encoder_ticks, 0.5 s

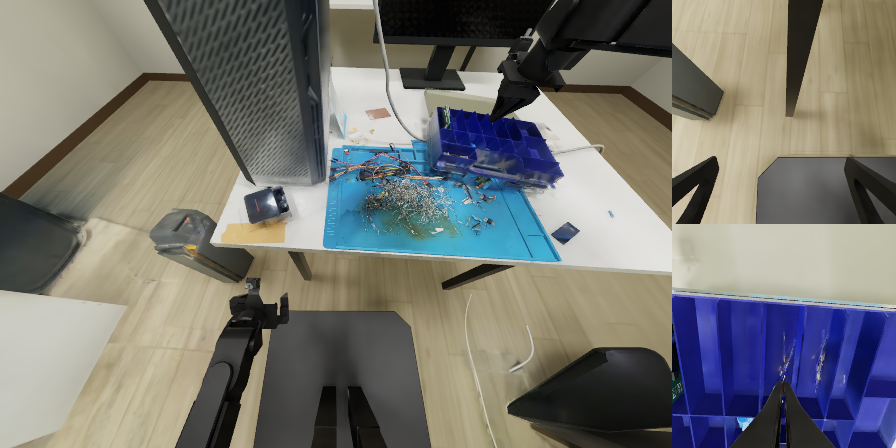R joints -101 46 110 -77 -108 -35 71, 658 -343 96, 12 1 -99, -12 -99 -2, 3. L joints -37 -5 0 111 4 1 -33, 309 222 -233, 65 0 -76, -1 -100 0, 99. Torso joints 120. Base. Camera 220 27 349, 50 0 -87, 0 -100 0
899,2575,3296,1168,814,1649,2851,3,1626,1996,2052,3311,2094,2060,1670,99,120,0,0,2048

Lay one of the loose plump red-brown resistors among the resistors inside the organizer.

899,2560,3296,1209,809,1653,2851,0,1626,1996,2052,3311,2094,2060,1670,99,120,0,0,2048
